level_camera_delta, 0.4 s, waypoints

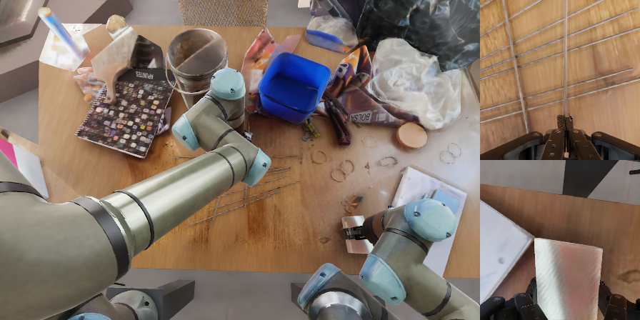R 341 764 60, 0 100 0, -100 0 -9, 65. L -27 757 352, 0 100 0, -97 1 23, 3. Camera 794, 0 93 36, 100 1 0

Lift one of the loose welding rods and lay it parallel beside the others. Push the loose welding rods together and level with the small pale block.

R501485500501499500483 L501497500500500500497
